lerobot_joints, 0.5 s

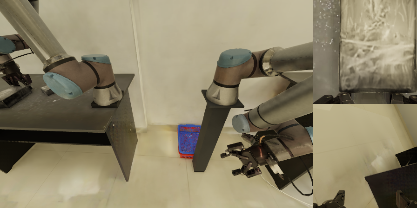R joints -81 -27 144 -196 -140 -138, -269 -280 559, 1 77 -64, 45 57 69, 87. L joints 157 -62 105 -133 -90 62, 103 892 746, 0 -1 -100, -10 99 -1, 54. Camera -566 1 1115, 80 5 -59, 4 -100 -3
{"right_j1.pos": -80.5, "right_j2.pos": -26.9, "right_j3.pos": 144.0, "right_j4.pos": -195.5, "right_j5.pos": -139.8, "right_j6.pos": -137.8, "right_grip.pos": 100, "left_j1.pos": 157.1, "left_j2.pos": -62.2, "left_j3.pos": 105.4, "left_j4.pos": -132.8, "left_j5.pos": -89.5, "left_j6.pos": 61.8, "left_grip.pos": 61}

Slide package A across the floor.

{"right_j1.pos": -80.5, "right_j2.pos": -26.9, "right_j3.pos": 144.0, "right_j4.pos": -195.5, "right_j5.pos": -139.8, "right_j6.pos": -137.8, "right_grip.pos": 100, "left_j1.pos": 160.8, "left_j2.pos": -63.5, "left_j3.pos": 107.4, "left_j4.pos": -133.9, "left_j5.pos": -89.4, "left_j6.pos": 64.7, "left_grip.pos": 62}
